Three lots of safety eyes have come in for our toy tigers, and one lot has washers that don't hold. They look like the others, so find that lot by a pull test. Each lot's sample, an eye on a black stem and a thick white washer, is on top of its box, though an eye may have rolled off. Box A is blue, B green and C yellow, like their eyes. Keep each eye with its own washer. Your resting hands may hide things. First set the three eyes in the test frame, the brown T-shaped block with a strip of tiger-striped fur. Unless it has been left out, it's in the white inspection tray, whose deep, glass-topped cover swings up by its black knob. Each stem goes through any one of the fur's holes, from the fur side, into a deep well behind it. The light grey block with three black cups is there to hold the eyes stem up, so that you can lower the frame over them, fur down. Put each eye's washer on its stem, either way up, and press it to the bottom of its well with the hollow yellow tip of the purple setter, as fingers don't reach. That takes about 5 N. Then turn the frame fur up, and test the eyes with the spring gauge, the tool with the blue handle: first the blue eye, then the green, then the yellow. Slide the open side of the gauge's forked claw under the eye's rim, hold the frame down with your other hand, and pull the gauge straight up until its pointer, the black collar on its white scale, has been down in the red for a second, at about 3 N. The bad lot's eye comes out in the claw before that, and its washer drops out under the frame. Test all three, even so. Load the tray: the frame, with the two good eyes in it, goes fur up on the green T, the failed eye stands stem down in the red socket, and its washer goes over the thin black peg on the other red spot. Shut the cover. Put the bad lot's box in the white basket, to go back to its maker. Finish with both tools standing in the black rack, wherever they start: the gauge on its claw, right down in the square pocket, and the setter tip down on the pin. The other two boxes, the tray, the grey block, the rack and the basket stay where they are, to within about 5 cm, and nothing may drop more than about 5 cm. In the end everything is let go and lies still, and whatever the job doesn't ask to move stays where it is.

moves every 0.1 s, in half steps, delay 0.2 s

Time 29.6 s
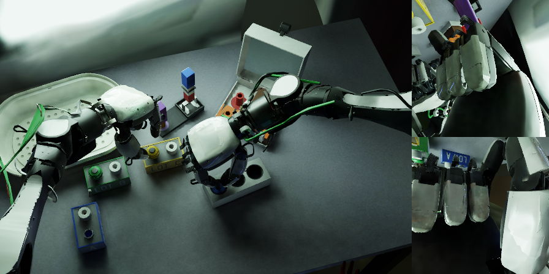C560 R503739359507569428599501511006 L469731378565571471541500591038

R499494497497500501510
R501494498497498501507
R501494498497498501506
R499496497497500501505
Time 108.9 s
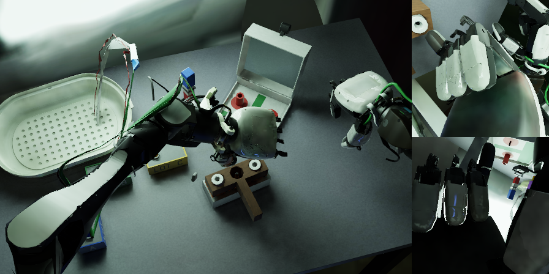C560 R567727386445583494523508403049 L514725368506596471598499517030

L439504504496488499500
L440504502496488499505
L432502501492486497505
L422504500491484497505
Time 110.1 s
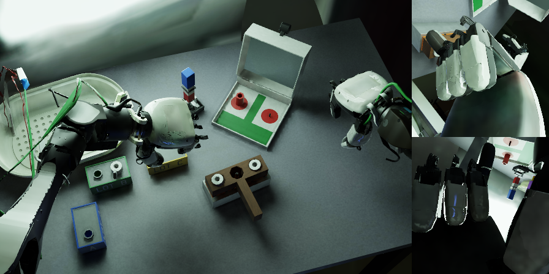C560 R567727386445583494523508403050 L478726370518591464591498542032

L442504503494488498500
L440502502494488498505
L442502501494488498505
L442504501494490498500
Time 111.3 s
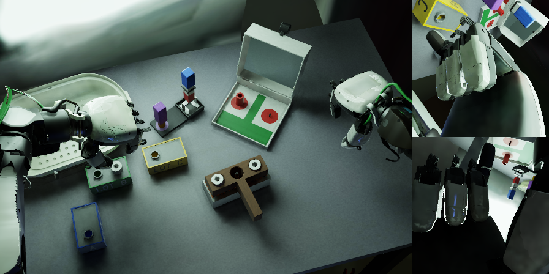C560 R567727386445583494523508403050 L453729370528588460583499556032

L489512500
L491510501
L496506499
hold
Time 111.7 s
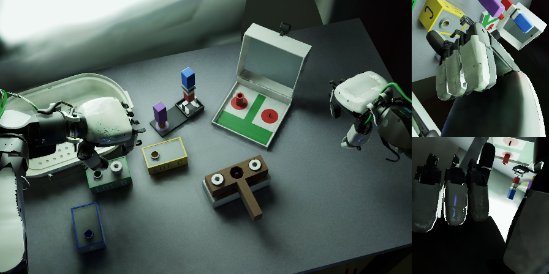C560 R567727386445583494523508403050 L451731370528587460582500558032

hold
hold
L501506498498498499500
L501510496496496499500
L501520496
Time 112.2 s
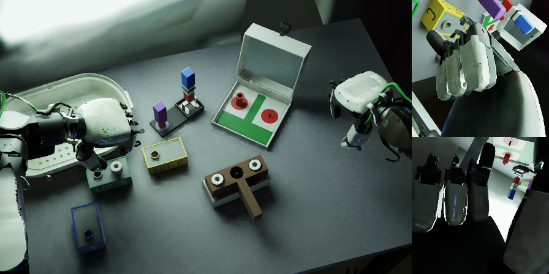C560 R567727386445583494523508403050 L451731370529587460582499558032

L501526498
L500528500
L502516501
L502512501
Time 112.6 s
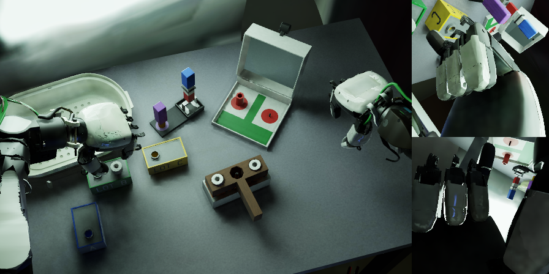C560 R567727386445583494523508403050 L451735369530587459581500559032

L502512501
L500516500
L500516500
L502516501
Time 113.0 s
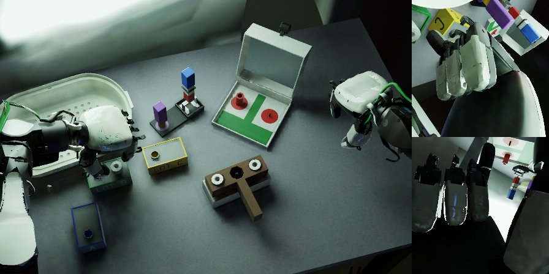C560 R567727386445583494523508403050 L451738369530587459581500559032

L503512499
L503506499
hold
hold
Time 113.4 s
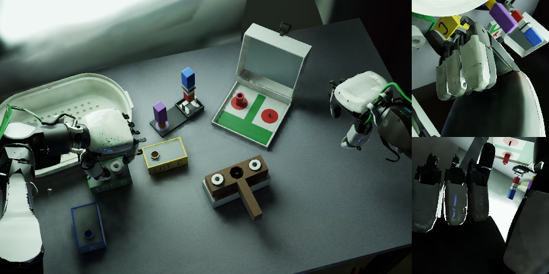C560 R567727386445583494523508403050 L451740369530586459581500559032

hold
L500502500499500502473
L500502500499500502473
L500500500500500500481
L497500501500500500489
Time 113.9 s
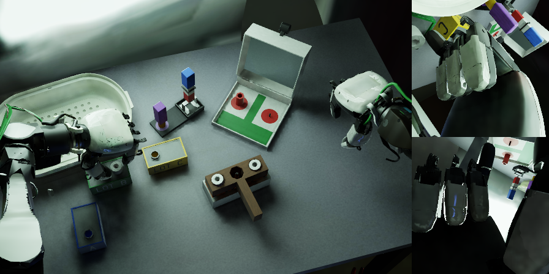C560 R567727386445583494523508403050 L451740369530586460581500559023

L498500499500500500489
L500500500500500500489
L503484499
L504470499
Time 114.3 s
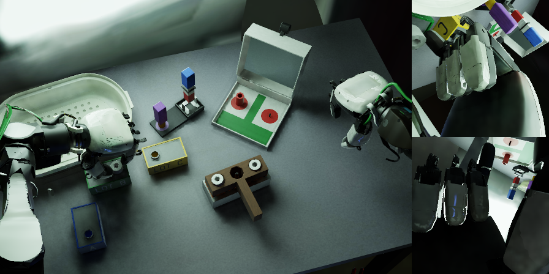C560 R567727386445583494523508403050 L451740369530586459581500559023

L532460499500512500490
L549458498502520501490
L545470499503518499490
L557482495501520498490
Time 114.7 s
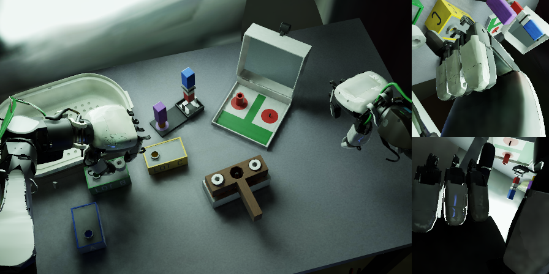C560 R567727386445583494523508403050 L456734369526587458584501555023

L567488492500524500490
L570488493500526500490
L580488496501526498490
L580488494501528498490
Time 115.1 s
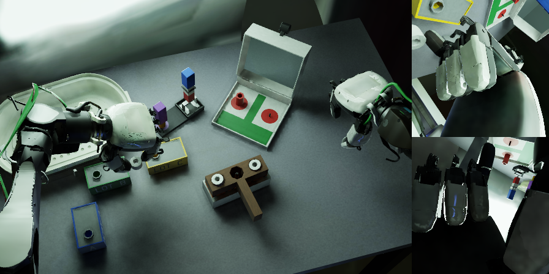C560 R567727386445583494523508403050 L467731368520587454591501542023

L577488493501526498490
L579488494501526498490
L579488494500528500490
L576488495500526500490
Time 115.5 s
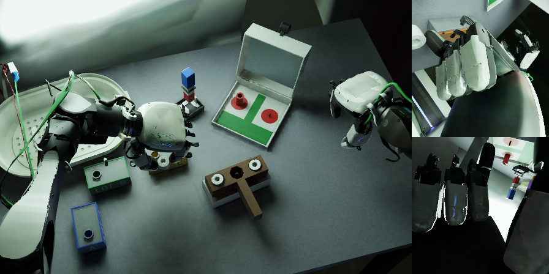C560 R567727386445583494523508403050 L480730367513587452596501527023

L580488494501528498490
L581488493501528498490
L577488493498526499490
L572488494498524499490
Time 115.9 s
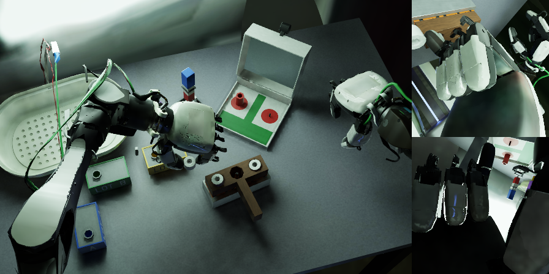C560 R567727386445583494523508403050 L494728366504587451600501510023

L565490495501524498490
L554492496501520498490
L544492496500516500490
L535494497500512500490
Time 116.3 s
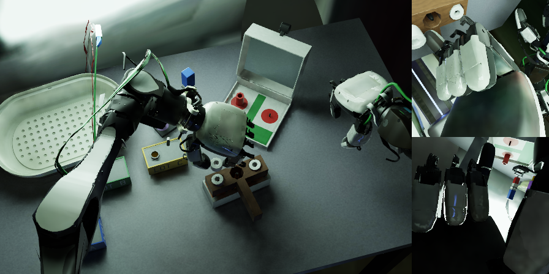C560 R567727386445583494523508403050 L506726365497586450600500495023

L522496499500506500490
L515502499500504500490
L513506500500504500490
L513508500500504500490
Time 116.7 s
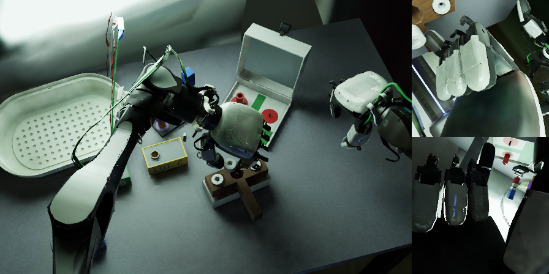C560 R567727386445583494523508403050 L511726364494587450599500490023

L515510499500506500490
L514512496500506500490
L513510498
L509506499500504500490
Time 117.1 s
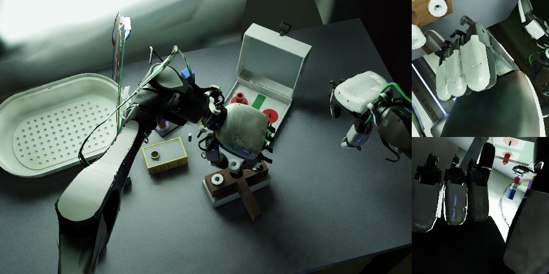C560 R567727386445583494523508403050 L513728364493587451599501487023

L504502499
hold
hold
hold
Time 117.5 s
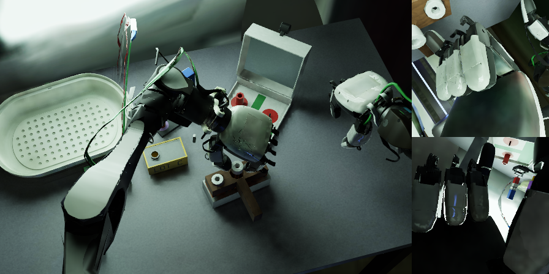C560 R567727386445583494523508403050 L514728364492587451599501486023

L500506500
L501512498
L501512498499500497490
L503512499
L503512499
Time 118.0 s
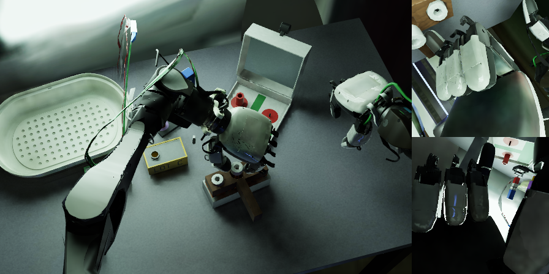C560 R567727386445583494523508403050 L514730364492587451599501485023

L503508499
L503504499
hold
hold
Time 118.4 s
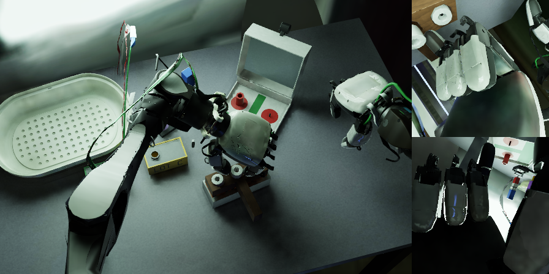C560 R567727386445583494523508403050 L514732364492587451599500485023

hold
L500500500500500500517
L500500500500500500517
L500500500500500500513
L500500500500500500508
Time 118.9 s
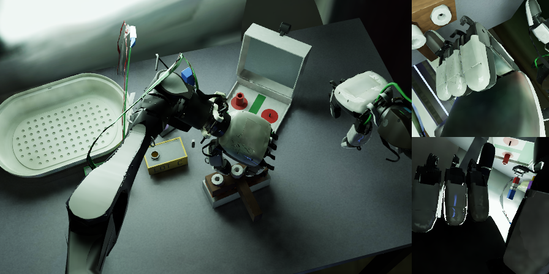C560 R567727386445583494523508403050 L514732364492587451599500485026

L500500500500500500506
L500500500500500500506
L500500500500500500505
L500500500500500500505
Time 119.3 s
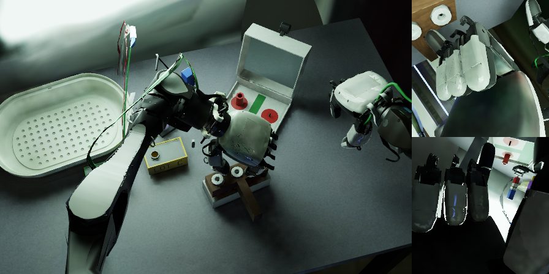C560 R567727386445583494523508403050 L514732364492587451599500485029

L499482502500500500505
L499466502500500500505
L483458517506492500505
L467458529512484502505
L445474542518474504505
L434488549521470507505
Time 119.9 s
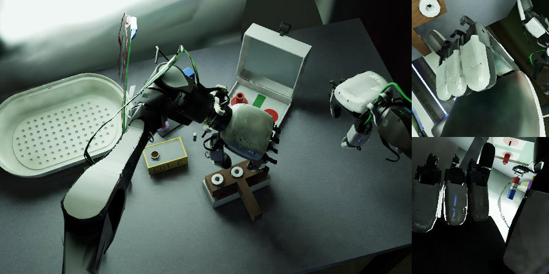C560 R567727386445583494523508403050 L514725366494588453599500488030

L448498535513478505505
L450498533513478505505
L445496542518472504505
L461498533513480505505
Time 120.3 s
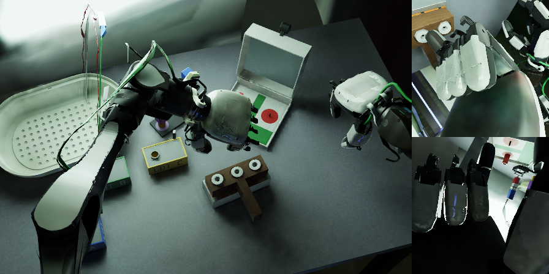C560 R567727386445583494523508403050 L503724374499592462600504505030

L452496534513478505505
L447496543518474504505
L459496532514480503505
L453496532513478505505
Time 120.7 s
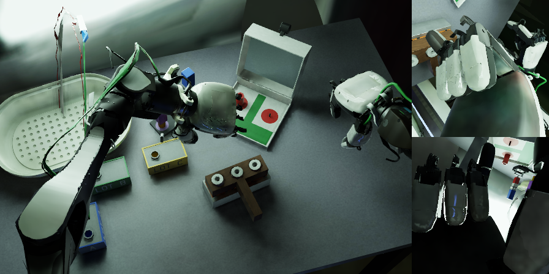C560 R567727386445583494523508403050 L496723382501596473598505520031

L448498539515474505505
L459498532514480503505
L455498533514478503505
L449498537516476503505
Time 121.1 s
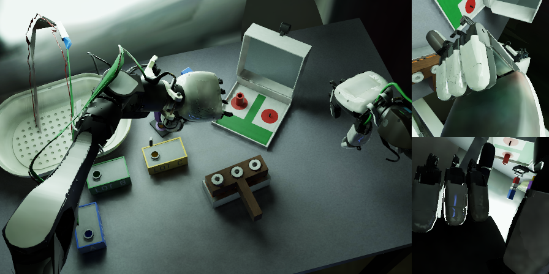C560 R567727386445583494523508403050 L488722389502598482594504535032

L460498530511480504505
L462498525509482503505
L465500526509482503505
L468500525509482503505
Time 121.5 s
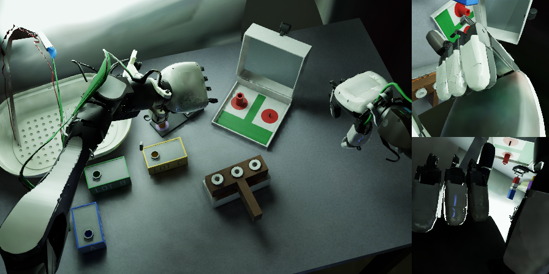C560 R567727386445583494523508403050 L481721395502600491588503547032

L472500520509486503505
L479500512506492500505
L485506507503494499505
L487512506502494501505
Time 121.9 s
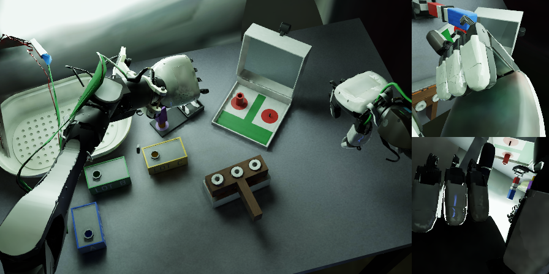C560 R567727386445583494523508403050 L476721399501600498584501554033

L489514507502494501505
L490514505502494501505
L492512506
L494514506502496501500
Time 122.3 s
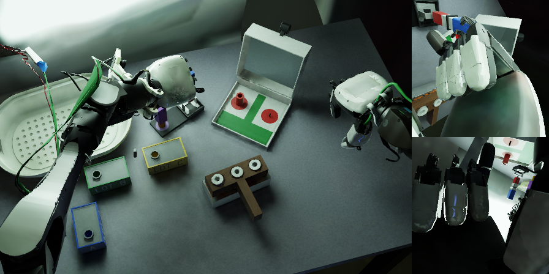C560 R567727386445583494523508403050 L474723400501600499582500557033

L497510503
L498506499
hold
hold
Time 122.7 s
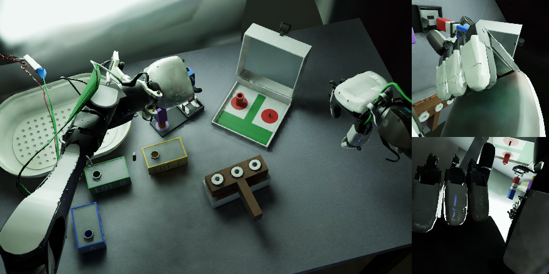C560 R567727386445583494523508403050 L473725401501600500581500558034

hold
L500508500
L498514499
L501522498
L501524498
L500524500
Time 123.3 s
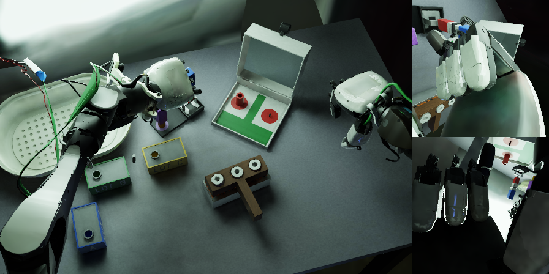C560 R567727386445583494523508403050 L473727401500600500581500558034

L500516500
L503512499499500502500
L503512499
L502516501
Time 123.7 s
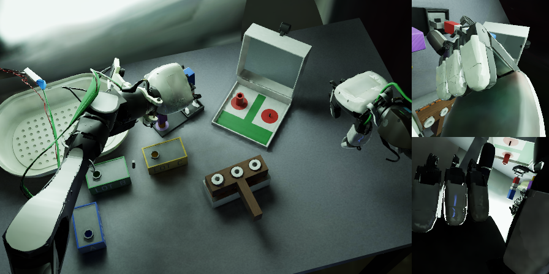C560 R567727386445583494523508403050 L473730401500600500581500559034

L503518499
L503514499
L501508498
hold
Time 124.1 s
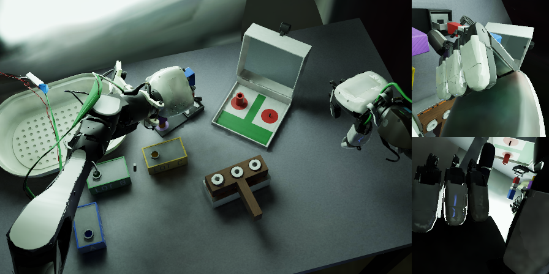C560 R567727386445583494523508403050 L473733400499600500581500558034

hold
hold
L500500500502498501470
L500500500502498501470
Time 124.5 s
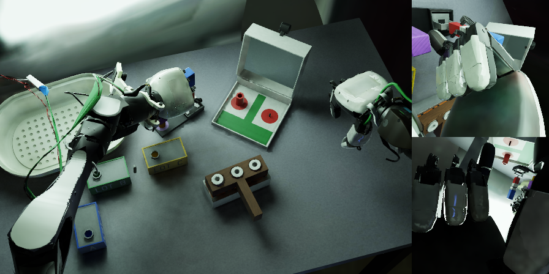C560 R567727386445583494523508403050 L473733400500600500581500558034

L500500500500500500480
L503500499498502499489
L502500501500500500489
L502500501500500500489
